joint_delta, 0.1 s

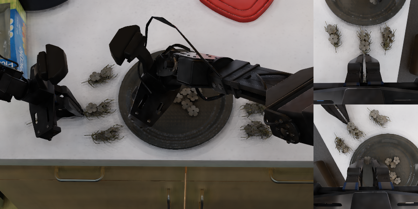R joints 35 50 -7 31 25 -56, 442 68 51, 21 41 -89, 91 -42 1, 18. L joints 2 48 12 -63 40 135, 438 197 16, 14 -58 -81, -98 -22 -1, 3. Camera -1 -1 852, 48 5 -88, 3 -100 -4

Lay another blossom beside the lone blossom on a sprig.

R540520440438478644493 L500500500500500500497
